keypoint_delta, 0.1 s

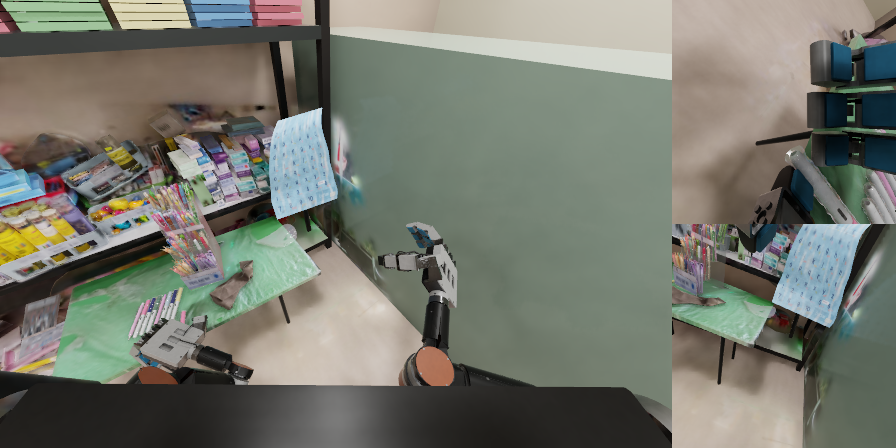R 169 502 404, -72 57 40, -67 -40 -63, 140, tips -102 -33 150, -162 -198 129, -134 -218 125, -104 -235 124. L -521 812 271, -30 94 -14, -92 -33 -23, 5, tips -99 74 130, -84 92 119, -54 98 106, -28 111 97. Base. Camera 822, 0 69 73, 100 -1 0

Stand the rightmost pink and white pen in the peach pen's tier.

R500497500503501503497498497t500500500i500501500m501501501r500500500 L500488500505502501497499499t500500500i500500500
